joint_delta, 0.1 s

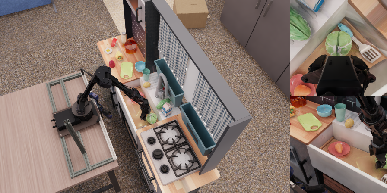R joints -19 29 27 -2 24 29, 313 -112 -30, 16 -8 -98, -73 -69 -6, 53. Camera 27 -741 1214, 22 50 -84, 91 -42 -1

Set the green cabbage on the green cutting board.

R505525493502488493501
